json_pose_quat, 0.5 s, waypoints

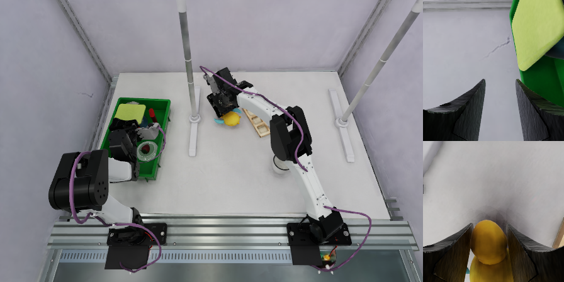R 503 9 31, 47 31 -83, 58 -82 2, 42. L 385 402 124, 96 23 -17, -13 -14 -98, 38. Camera -118 20 847, 50 3 -87, 0 -100 -4
{"right": {"position": [0.503, 0.009, 0.031], "rotation": [0.081, -0.911, -0.291, -0.282], "gripper": 0.042}, "left": {"position": [0.385, 0.402, 0.124], "rotation": [0.486, -0.625, 0.438, -0.425], "gripper": 0.038}}

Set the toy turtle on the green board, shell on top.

{"right": {"position": [0.502, 0.002, 0.058], "rotation": [0.091, -0.917, -0.278, -0.270], "gripper": 0.000}, "left": {"position": [0.365, 0.372, 0.184], "rotation": [0.437, -0.626, 0.423, -0.488]}}
